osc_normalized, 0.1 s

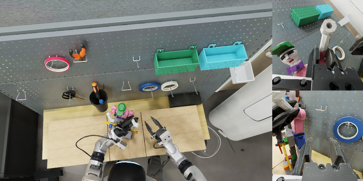R 306 -62 262, 74 66 9, 67 -75 -2, 33. L 299 12 317, 58 -65 49, -15 -68 -72, 15. Camera 75 -10 1257, 36 2 -93, 8 -100 1

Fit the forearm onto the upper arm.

[0.000, 0.000, 0.000, 0.000, 0.000, 0.000, 0.21, 0.000, -0.011, -0.008, 0.104, -0.025, 0.005, 1.00]
